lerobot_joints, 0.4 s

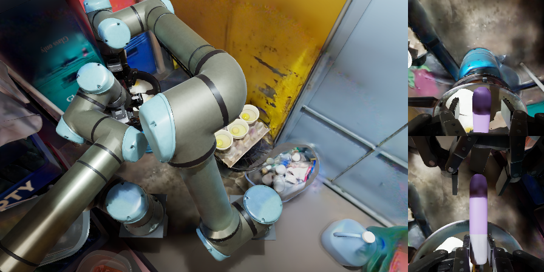R joints 124 -64 70 -84 -82 14, 411 282 524, -27 -1 -96, -33 94 9, 25. L joints 63 -133 139 -114 -77 -44, 334 254 528, 37 8 -93, -32 94 -5, 59. Camera -165 -46 1232, 48 3 -88, 2 -100 -2
{"right_j1.pos": 124.2, "right_j2.pos": -63.6, "right_j3.pos": 70.3, "right_j4.pos": -83.7, "right_j5.pos": -82.2, "right_j6.pos": 14.3, "right_grip.pos": 29, "left_j1.pos": 63.0, "left_j2.pos": -133.1, "left_j3.pos": 138.5, "left_j4.pos": -113.9, "left_j5.pos": -76.7, "left_j6.pos": -43.7, "left_grip.pos": 68}

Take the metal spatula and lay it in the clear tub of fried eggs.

{"right_j1.pos": 124.2, "right_j2.pos": -63.6, "right_j3.pos": 70.3, "right_j4.pos": -83.7, "right_j5.pos": -82.2, "right_j6.pos": 14.3, "right_grip.pos": 0, "left_j1.pos": 63.6, "left_j2.pos": -132.1, "left_j3.pos": 139.6, "left_j4.pos": -116.0, "left_j5.pos": -76.7, "left_j6.pos": -43.4, "left_grip.pos": 19}
